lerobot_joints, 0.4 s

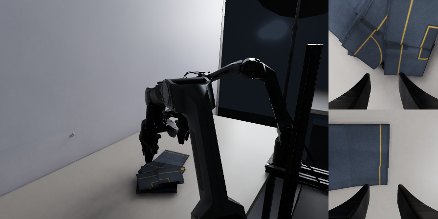R joints 19 115 -83 0 61 10, 374 -174 78, 3 0 -100, 15 -99 0, 36. L joints -36 120 -93 4 62 89, 373 63 103, 13 -3 -99, -78 61 -12, 36. Camera -127 648 513, 56 -77 -30, -81 -59 0
{"right_j1.pos": 18.6, "right_j2.pos": 114.9, "right_j3.pos": -82.7, "right_j4.pos": -0.4, "right_j5.pos": 60.8, "right_j6.pos": 10.2, "right_grip.pos": 36, "left_j1.pos": -35.6, "left_j2.pos": 119.7, "left_j3.pos": -93.2, "left_j4.pos": 4.1, "left_j5.pos": 62.2, "left_j6.pos": 89.4, "left_grip.pos": 36}

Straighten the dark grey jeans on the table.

{"right_j1.pos": 18.6, "right_j2.pos": 114.9, "right_j3.pos": -82.7, "right_j4.pos": -0.4, "right_j5.pos": 60.8, "right_j6.pos": 10.2, "right_grip.pos": 36, "left_j1.pos": -35.3, "left_j2.pos": 119.5, "left_j3.pos": -92.9, "left_j4.pos": 5.2, "left_j5.pos": 62.4, "left_j6.pos": 89.6, "left_grip.pos": 35}
